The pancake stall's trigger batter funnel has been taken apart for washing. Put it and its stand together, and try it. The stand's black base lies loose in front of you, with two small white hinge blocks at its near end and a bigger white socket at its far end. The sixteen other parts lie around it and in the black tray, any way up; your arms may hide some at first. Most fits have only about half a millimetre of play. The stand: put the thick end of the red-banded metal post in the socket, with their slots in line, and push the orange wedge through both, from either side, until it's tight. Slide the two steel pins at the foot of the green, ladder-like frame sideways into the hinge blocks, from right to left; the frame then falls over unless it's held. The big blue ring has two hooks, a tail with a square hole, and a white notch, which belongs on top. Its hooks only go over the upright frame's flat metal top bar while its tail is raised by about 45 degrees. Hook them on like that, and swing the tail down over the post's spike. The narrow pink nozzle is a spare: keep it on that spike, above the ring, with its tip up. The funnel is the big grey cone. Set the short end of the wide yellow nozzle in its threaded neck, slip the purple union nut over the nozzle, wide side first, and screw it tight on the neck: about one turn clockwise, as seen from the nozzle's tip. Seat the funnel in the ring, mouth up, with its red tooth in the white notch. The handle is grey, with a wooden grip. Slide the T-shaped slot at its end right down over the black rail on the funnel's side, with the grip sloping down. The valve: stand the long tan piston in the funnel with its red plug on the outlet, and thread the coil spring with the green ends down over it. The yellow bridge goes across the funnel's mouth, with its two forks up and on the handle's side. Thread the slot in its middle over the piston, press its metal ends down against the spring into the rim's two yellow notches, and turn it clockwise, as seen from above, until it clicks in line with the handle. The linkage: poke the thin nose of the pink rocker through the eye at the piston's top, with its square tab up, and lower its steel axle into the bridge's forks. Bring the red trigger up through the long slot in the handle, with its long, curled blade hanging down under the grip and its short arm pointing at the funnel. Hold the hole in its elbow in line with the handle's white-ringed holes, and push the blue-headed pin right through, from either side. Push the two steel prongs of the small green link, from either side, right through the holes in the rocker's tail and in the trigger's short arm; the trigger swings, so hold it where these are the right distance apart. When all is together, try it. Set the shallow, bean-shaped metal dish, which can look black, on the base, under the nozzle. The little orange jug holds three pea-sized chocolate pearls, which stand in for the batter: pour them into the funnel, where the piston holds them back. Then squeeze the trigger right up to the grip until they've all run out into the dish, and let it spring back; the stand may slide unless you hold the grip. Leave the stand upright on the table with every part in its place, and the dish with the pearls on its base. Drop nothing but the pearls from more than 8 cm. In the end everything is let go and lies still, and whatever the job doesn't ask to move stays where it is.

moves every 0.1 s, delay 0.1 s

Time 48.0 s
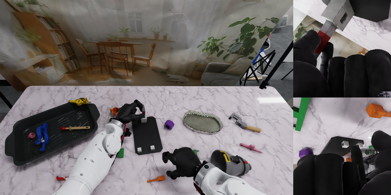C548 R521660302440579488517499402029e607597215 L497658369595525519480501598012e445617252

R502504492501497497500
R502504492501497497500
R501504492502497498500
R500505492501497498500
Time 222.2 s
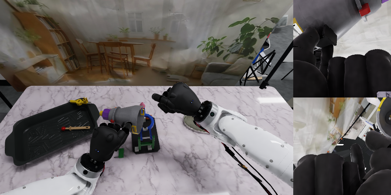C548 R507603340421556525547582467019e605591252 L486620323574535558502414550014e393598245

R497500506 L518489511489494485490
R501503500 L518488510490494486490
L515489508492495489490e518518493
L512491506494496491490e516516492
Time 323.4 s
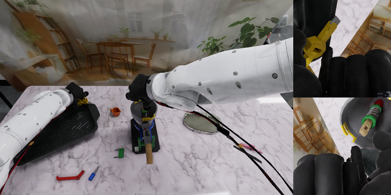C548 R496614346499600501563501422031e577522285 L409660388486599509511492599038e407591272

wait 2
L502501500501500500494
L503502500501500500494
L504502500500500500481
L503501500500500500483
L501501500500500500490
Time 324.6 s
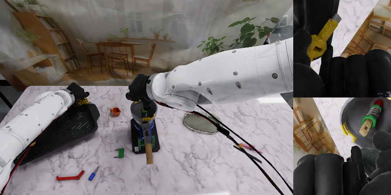C548 R496614346499600501563501422031e577521285 L410661388485598510511492599028e407592272

hold
R507492492499493498500
R513484484498486496500
R516481483498483496500
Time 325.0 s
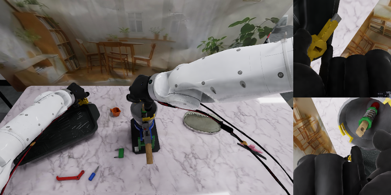C548 R498612342503600499571498429031e579519282 L410661388485598509511492599028e407592272

R516484482498483496500
R517490482498483495500
R516493481498483495500
R516498481498483495500
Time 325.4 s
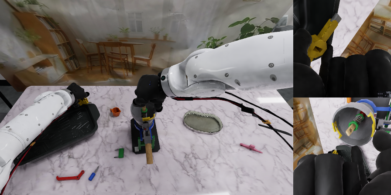C548 R505607334510599497586490450031e584514277 L410661388485599509511492599028e407592272

R515502481498483495500
R515506483498485496500e509504497
R513507486498487497500e509506499
R509507488498490498500
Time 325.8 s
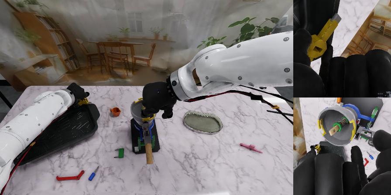C548 R511609326517598498594483472031e587514275 L410661388485599509511492599028e407592272

R506506492499492498500
R506507494499493498500
R505506495499495499500
R504505496499496499500
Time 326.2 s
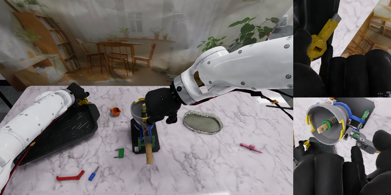C548 R513612323520598498596480482031e588515275 L410661388485599509511492599028e407592272

R504504496499496499500
R504505496499496499500
R504505496499496499500
R503504497500497499500
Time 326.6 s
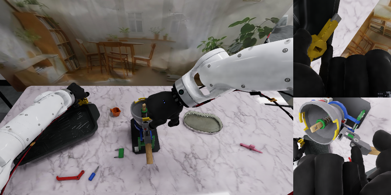C548 R515613321522598498597478488031e588515275 L410661388485599509511492599028e407592272

R502501499
R500500500
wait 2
L500489501
L500479501
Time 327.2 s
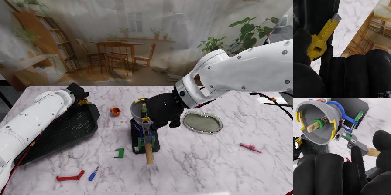C548 R515614321522598498597478489031e588516275 L410660387485599508511493599028e406591271

L509469497501503500490
L519465493501506500490
L527471488500509501490
L531479486499510501490
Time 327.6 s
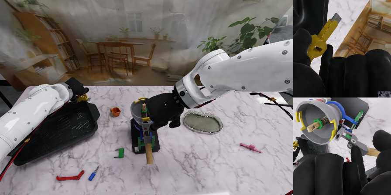C548 R515614321522598498597478489031e588516275 L415648384485598509517493598028e400589267

L532483485499510501490
L531483484499510501490
L531484484499511501490
L531484484499511501490
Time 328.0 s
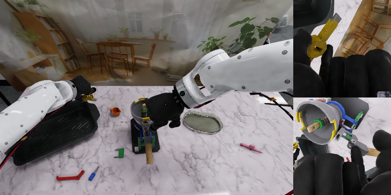C548 R515614321522598499597478489031e588516275 L427641378484598510531496595028e396588264

L531484484499510501490
L530484484499510501490
L531484484499510501490
L530483484499510501490
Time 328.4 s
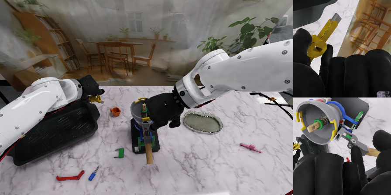C548 R515614321522598499597478489031e588516275 L439635371484598509544499590028e394587263

L531482485499510501490
L530482485499510501490
L531482485499511501490
L530482485499510501490
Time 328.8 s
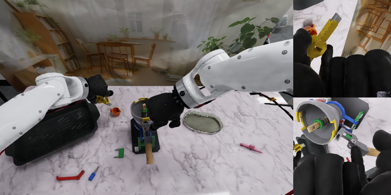C548 R515614321522598499597478489031e588516275 L451629365484598509557502582028e393585264

L530482485499510501490
L520488491500507500490
L520488491500506500490
L525486487499508501490
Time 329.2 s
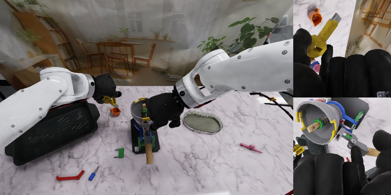C548 R515614321522598499597478489032e588516275 L459624360484598509564504576028e394584266

L532482485499511501490
L531482486499510501490
L531482486500510501490
L532482485500510501490
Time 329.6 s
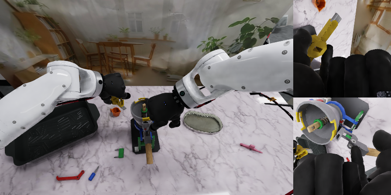C548 R515614321522598499597478489032e588516275 L472617354483598510575506566028e397584269

L534486488499508501490
L535489491500506500490
L533492493500505500490
L520495496
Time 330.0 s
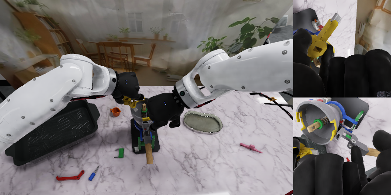C548 R515614321522598499597478489032e588516275 L485613349483598510580508559028e402583274

L517497499
L516499500e508495509
L519499499e509495509
L514500501
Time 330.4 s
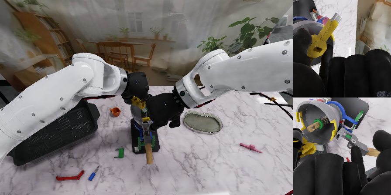C548 R515614321522598499597478489032e588516275 L491612349483598510581508558028e406583277

L512500501
L509500501
L508499501
L508499501
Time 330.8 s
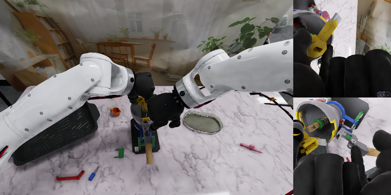C548 R515614321522598499597478489032e588516275 L495613348483598510581508558028e409583279

L508499501
L507499501
L504500501
L502500501
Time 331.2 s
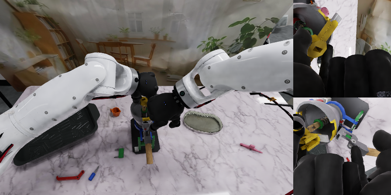C548 R515614321522598499597478489032e588516275 L498613348483598510581508558028e410583280

hold
hold
L501501502504502495490
L500504502508503490490
L498505499504502494490
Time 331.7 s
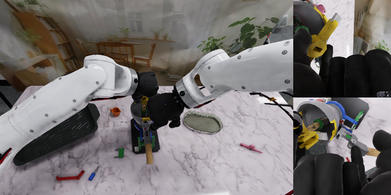C548 R515614321522598499597478489032e588516275 L498613350490598517582499557028e409584278

L500503497
L502498499
L501498499
L501498499
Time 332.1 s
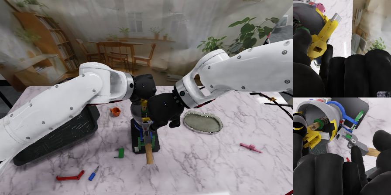C548 R515614321522598499597478489032e588516275 L498614349491598517583498556028e407585276

L501498500
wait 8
L500503500
L500505500
L500508500
L500510499
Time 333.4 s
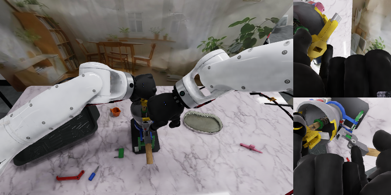C548 R515614321522598499597478489032e588516275 L498614349492598517583497556028e407586276

L500510499
L500510499
L499509499
L500510499
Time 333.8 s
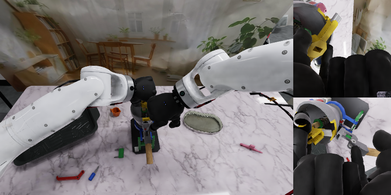C548 R515614321522598499597478489032e588516275 L498617349492598517583497556028e407586276

L499507500
L499505499
L500502499
L500502499
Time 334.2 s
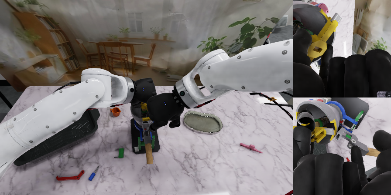C548 R515614321522598499597478489032e588516275 L498619349492598517583497556028e407587275

L499502499
L500502499
L500502499
L500502499
L500502499
L500502499
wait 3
L499503500
L499506501500499499490
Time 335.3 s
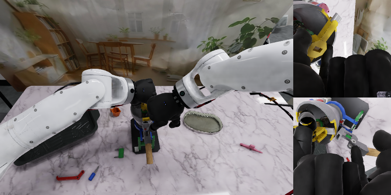C548 R515614321522598499597478489032e588516275 L498619349491598517583497556028e407587275

L500508500
L499509500
L499506501
L499503501
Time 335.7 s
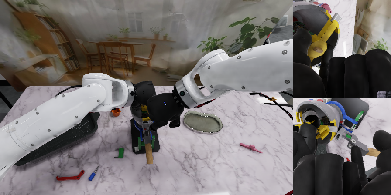C548 R515614321522598499597478489032e588516275 L498622349492598517583497556028e407588274

hold
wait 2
L500503500
L500505500499499499490
L500507500
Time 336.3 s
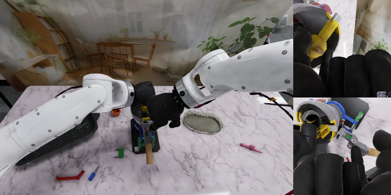C548 R515614321522598499597478489032e588516275 L498623349493598517582497557028e407588274

L500507500
L500507499
L500507499
L500508500
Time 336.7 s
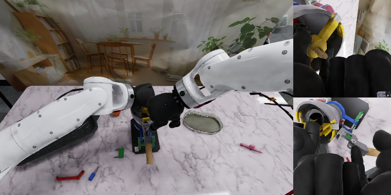C548 R515614321522598499597478489032e588516275 L498625349493598516582496557028e407589274

L500508500
L500505500
L498504499
L498504499
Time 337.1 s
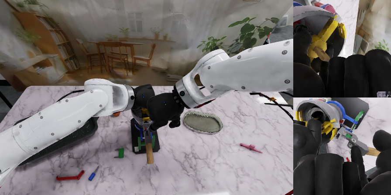C548 R515614321522598499597478489032e588516275 L498626349494598517582495557028e407589274

L498504499
L498504499
L498504499
L498504499
L499504499
L499504499499505501490
L498504499499509501490
L497504500499511501490
L497504500500511501490
L497504500500510501490
